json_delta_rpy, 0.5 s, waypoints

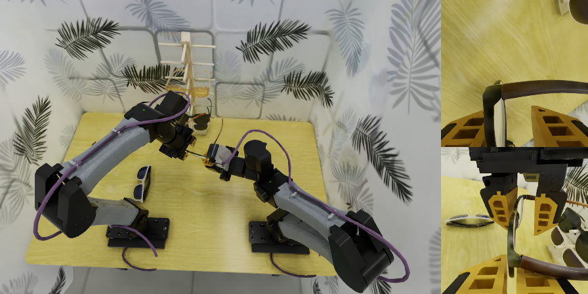R 180 13 178, 34 91 -23, 92 -27 29, 4. L 218 74 168, 21 -29 -93, 81 -48 33, 25. Camera -195 -49 871, 52 2 -86, 4 -100 0

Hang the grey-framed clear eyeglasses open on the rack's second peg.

{"right": {"position": {"x": -0.5, "y": 0.3, "z": 2.4}, "rotation": {"roll": 0.3, "pitch": -0.3, "yaw": 0.2}, "grip": 0.00}, "left": {"position": {"x": -16.6, "y": 47.2, "z": 61.5}, "rotation": {"roll": 2.4, "pitch": -0.3, "yaw": 6.0}, "grip": 0.28}}
